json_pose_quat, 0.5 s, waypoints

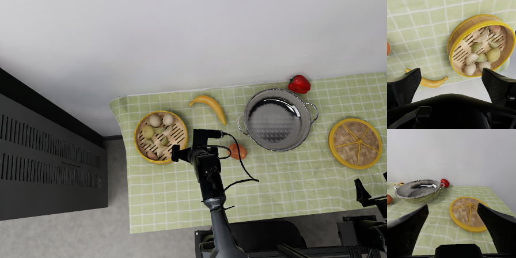R 184 -274 171, 97 12 -23, 13 -99 3, 100. L 333 344 196, 36 14 -92, 10 98 19, 100. Camera 179 356 1058, 26 -3 -97, -9 -100 0
{"right": {"position": [0.184, -0.274, 0.171], "rotation": [0.029, -0.781, -0.058, -0.622], "gripper": 0.100}, "left": {"position": [0.333, 0.344, 0.196], "rotation": [0.178, 0.068, 0.978, 0.084], "gripper": 0.100}}

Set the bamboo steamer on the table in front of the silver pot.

{"left": {"position": [0.406, 0.359, 0.100], "rotation": [-0.004, 0.102, 0.994, 0.043]}}
